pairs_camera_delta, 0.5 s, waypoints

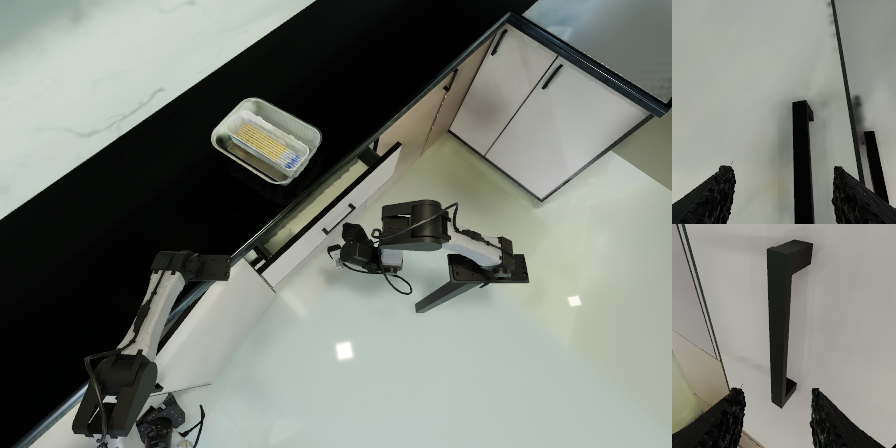R 40 17 1147, -38 -51 77, -40 -66 -63, 36. L -472 488 966, -37 -20 91, -82 53 -22, 53. Camera 1358, 0 -36 -93

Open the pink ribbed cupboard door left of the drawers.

R: position x=-13 y=-7 z=+13 rotation rx=+0.0 ry=-1.1 rz=-1.1 grip=-1 | L: position x=-46 y=-27 z=+30 rotation rx=+3.3 ry=-1.8 rz=-1.6 grip=-1
